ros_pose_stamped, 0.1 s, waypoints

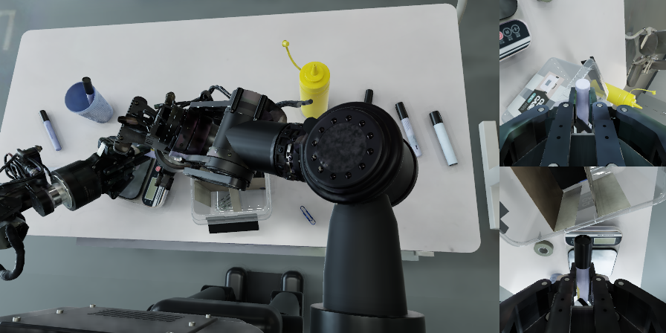R 341 86 183, 11 45 -89, -97 24 1, 16. L 348 140 196, 60 -48 -64, 60 -26 76, 15. Camera 161 -193 851, 24 17 -95, 7 -98 -16
right_pose: {position: {x: 0.3411, y: 0.0859, z: 0.1831}, orientation: {x: -0.597, y: 0.766, z: 0.150, w: 0.186}}
right_gripper: {position: 0.0157}
left_pose: {position: {x: 0.3477, y: 0.1400, z: 0.1956}, orientation: {x: 0.779, y: 0.462, z: 0.149, w: 0.398}}
left_gripper: {position: 0.0151}

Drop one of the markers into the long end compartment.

right_pose: {position: {x: 0.3413, y: 0.0858, z: 0.1837}, orientation: {x: -0.598, y: 0.764, z: 0.151, w: 0.188}}
right_gripper: {position: 0.0000}
left_pose: {position: {x: 0.3479, y: 0.1395, z: 0.1954}, orientation: {x: 0.779, y: 0.462, z: 0.148, w: 0.398}}
left_gripper: {position: 0.0391}
